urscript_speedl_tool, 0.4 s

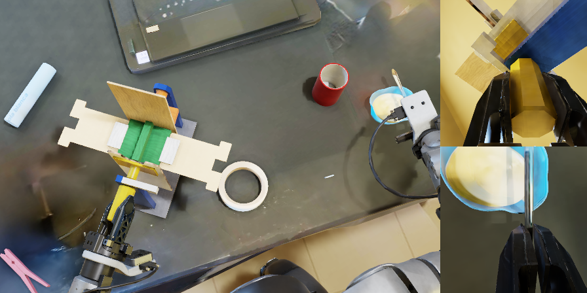R 396 942 342, 12 80 59, 89 -35 29, 5. L -157 807 161, 30 -2 95, -66 72 22, 26. Camera 979, 0 95 30, 100 0 0

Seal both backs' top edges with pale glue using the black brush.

speedl(in_tool([0.019, 0.013, -0.029, 0.00, 0.01, 0.00]), a=5) # right
rq_move(255) # right
speedl(in_tool([0.004, -0.004, 0.002, 0.03, 0.01, -0.02]), a=5) # left
rq_move(255) # left
